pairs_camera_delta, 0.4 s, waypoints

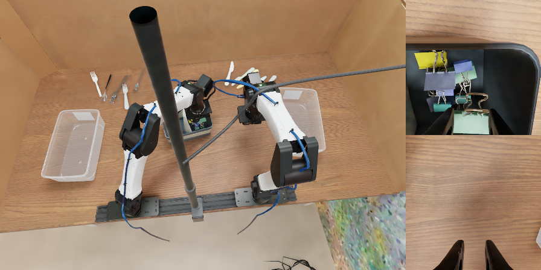R 181 -54 926, 1 32 95, 99 -10 2, 19. L -7 -81 1035, 14 28 95, 95 -31 -5, 29. Camera 965, -2 -46 -89

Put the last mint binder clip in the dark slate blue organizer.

R: grip=+1 | L: position x=-7 y=+12 z=+21 rotation rx=-2.1 ry=-1.8 rz=+0.0 grip=-4
